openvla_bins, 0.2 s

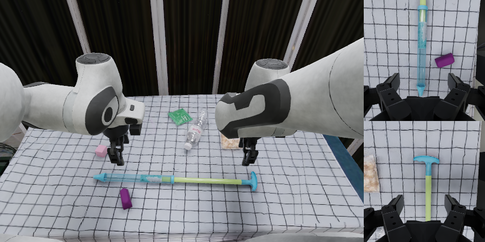R 201 105 736, 0 71 70, -3 70 -71, 65. L -185 97 713, 0 70 71, -1 71 -70, 77. Camera 759, -1 -71 -70

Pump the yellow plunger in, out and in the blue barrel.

125 139 145 128 129 128 179 152 151 155 126 131 131 226
